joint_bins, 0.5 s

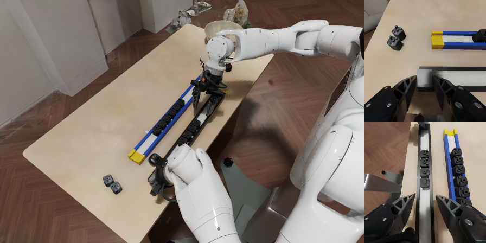R joints -32 -51 20 -85 10 32 66, 432 -57 71, -3 44 -90, 100 7 0, 50. L joints 91 -36 -65 -116 -92 38 55, 395 270 34, 50 4 -87, 9 -100 0, 33. Camera 117 498 799, 37 -50 -78, -80 -60 0

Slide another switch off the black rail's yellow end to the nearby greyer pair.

128 125 127 128 127 128 128 153 128 128 128 128 128 128 128 57
